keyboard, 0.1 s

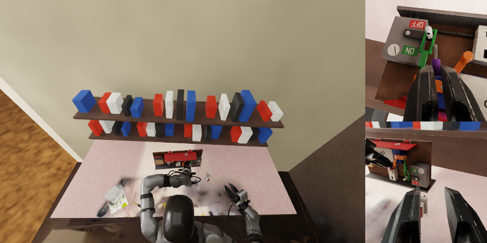R 292 837 292, -49 4 87, 87 1 49, 23. L 67 897 431, 19 67 71, -97 24 4, 8. Camera 1021, 2 72 70, 100 -3 0

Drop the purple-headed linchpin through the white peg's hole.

L> d3 f2 w1 i1 e1 j2 x8
